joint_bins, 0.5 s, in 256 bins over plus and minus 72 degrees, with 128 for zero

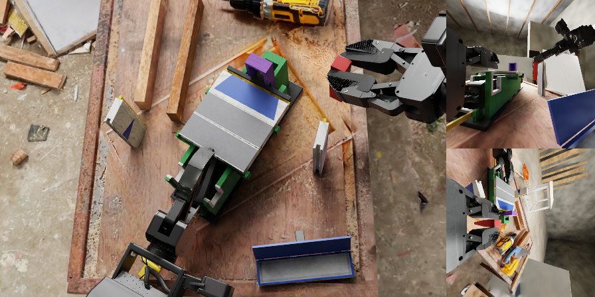R joints -13 -77 46 -114 -59 -2 1, 469 -218 164, 70 57 -42, 63 -77 0, 22. L joints -29 45 -85 -95 -44 18 34, 427 17 86, 72 -69 -1, -1 0 -100, 30. Camera 141 -52 849, 36 5 -93, -29 -94 -17

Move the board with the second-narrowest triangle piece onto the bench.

128 128 128 128 128 128 128 18 126 125 128 131 128 128 127 94
